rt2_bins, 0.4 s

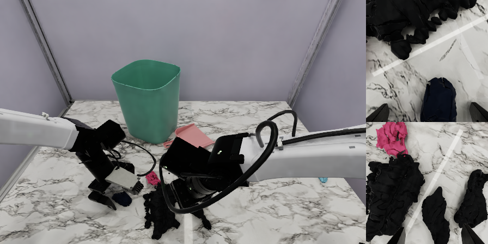R 198 -20 78, 35 22 -91, 48 -88 -3, 58. L 226 180 16, -13 -34 -93, -90 43 -3, 87. Camera -90 -1 568, 77 -1 -64, 0 -100 1

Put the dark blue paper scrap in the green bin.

0 127 126 100 121 131 128 95 128 128 128 128 128 128 173
